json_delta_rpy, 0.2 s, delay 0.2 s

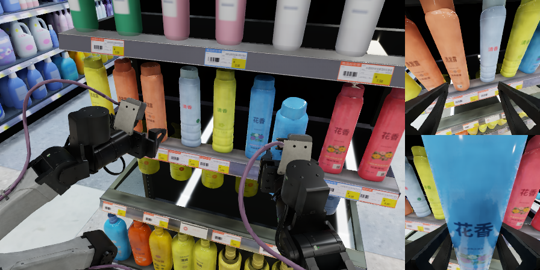R 215 -173 378, 98 18 0, 18 -98 0, 61. L 226 166 381, 97 -19 -14, -20 -98 -6, 85. Camera -325 -160 765, 80 26 -55, 31 -95 0

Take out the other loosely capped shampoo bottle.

{"right": {"position": {"x": 28.7, "y": -1.3, "z": -0.1}, "rotation": {"roll": -0.1, "pitch": -0.3, "yaw": -1.0}, "grip": 0.22}, "left": {"position": {"x": 6.1, "y": 6.5, "z": -6.6}, "rotation": {"roll": 0.2, "pitch": 0.0, "yaw": 2.4}, "grip": 0.95}}
